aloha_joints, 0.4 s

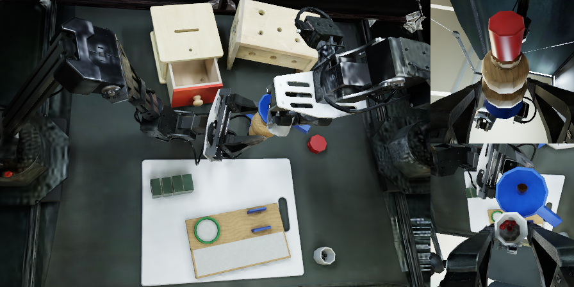R joints 6 12 -32 -8 97 93, -27 -16 323, 11 22 -97, 5 -98 -21, 35. L joints 11 33 36 -159 103 -9, 8 -19 217, -21 -82 54, 97 -26 -1, 52. Camera -252 200 863, 32 -18 -93, -6 -98 17
[0.186, 0.570, 0.630, -2.776, 1.793, -0.160, 0.83, 0.112, 0.215, -0.559, -0.141, 1.692, 1.619, 0.56]

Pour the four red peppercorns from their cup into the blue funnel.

[0.186, 0.570, 0.630, -2.776, 1.793, -0.160, 0.64, 0.111, 0.201, -0.570, -0.144, 1.691, 1.618, 0.38]
